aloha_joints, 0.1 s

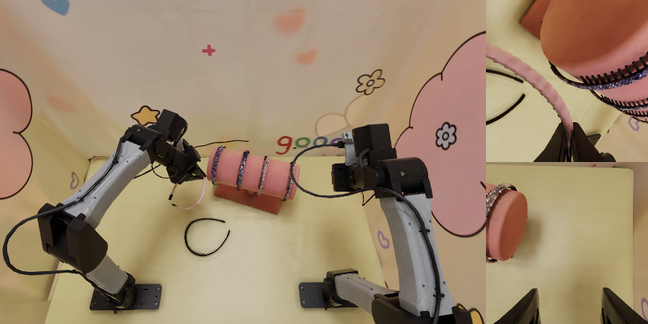R joints 7 69 92 -84 5 3, 245 -296 306, 48 -3 -88, 3 -100 5, 42. L joints -24 97 92 -67 27 -57, 307 88 211, 7 -53 -85, 45 -74 50, 5. Camera -98 -22 912, 54 -2 -84, -1 -100 2
[-0.426, 1.689, 1.605, -1.163, 0.472, -0.989, 0.06, 0.120, 1.207, 1.602, -1.468, 0.087, 0.054, 0.43]

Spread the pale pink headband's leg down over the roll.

[-0.460, 1.619, 1.655, -1.128, 0.559, -1.052, 0.00, 0.290, 1.160, 1.558, -1.447, 0.232, 0.263, 0.42]
